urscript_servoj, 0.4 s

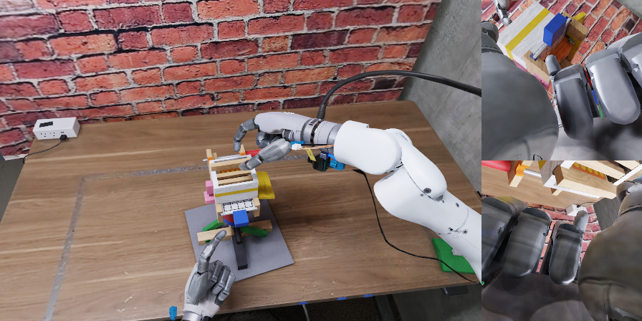R joints -29 -48 -23 -141 -7 -41 40, 495 -7 342, -4 56 -82, -100 -5 2, 38, tips -60 -142 231, -57 -190 232, -26 -147 133, -5 -150 127, 11 -158 120. L joints 101 0 6 -124 -51 10 -18, 366 61 223, 32 -62 72, 67 -39 -63, 58, tips -80 135 218, -79 204 218, -34 149 119, -14 153 120, 4 157 115. Camera 41 66 873, 64 -10 -76, -15 -99 0
servoj([-0.5032, -0.8402, -0.3984, -2.4609, -0.1137, -0.7145, 0.7055]) # right
rq_move(152) # right
set_thumb([-0.060, -0.142, 0.231]) # right
set_index([-0.057, -0.190, 0.232]) # right
set_middle([-0.026, -0.147, 0.133]) # right
set_ring([-0.005, -0.150, 0.127]) # right
set_little([0.011, -0.158, 0.120]) # right
servoj([1.7644, -0.0035, 0.1095, -2.1681, -0.8841, 0.1756, -0.3141]) # left
rq_move(98) # left
set_thumb([-0.080, 0.135, 0.218]) # left
set_index([-0.079, 0.204, 0.218]) # left
set_middle([-0.034, 0.149, 0.119]) # left
set_ring([-0.014, 0.153, 0.120]) # left
set_little([0.004, 0.157, 0.115]) # left

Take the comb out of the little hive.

servoj([-0.3708, -0.8403, -0.5167, -2.4625, -0.1679, -0.7806, 0.7637]) # right
rq_move(179) # right
set_thumb([-0.057, -0.147, 0.230]) # right
set_index([-0.055, -0.183, 0.230]) # right
set_middle([-0.026, -0.147, 0.132]) # right
rq_move(93) # left
set_thumb([-0.080, 0.136, 0.218]) # left
set_index([-0.079, 0.203, 0.218]) # left
set_middle([-0.034, 0.149, 0.120]) # left
